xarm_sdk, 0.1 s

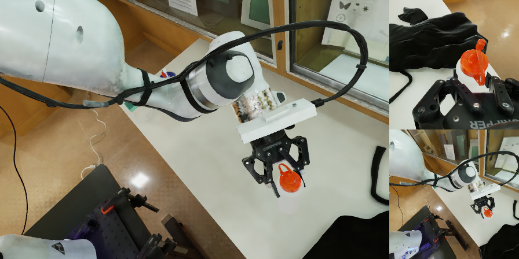R 527 -290 183, -33 -67 -67, -90 44 1, 52. Camera 386 -393 700, 17 60 -78, 70 -63 -33
arm.set_servo_cartesian([526.7, -289.7, 182.5, 179.4, -48.2, -115.7])
arm.set_gripper_position(501)

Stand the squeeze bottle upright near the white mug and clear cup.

arm.set_servo_cartesian([521.0, -250.7, 189.3, 180.0, -48.2, -114.1])
arm.set_gripper_position(122)
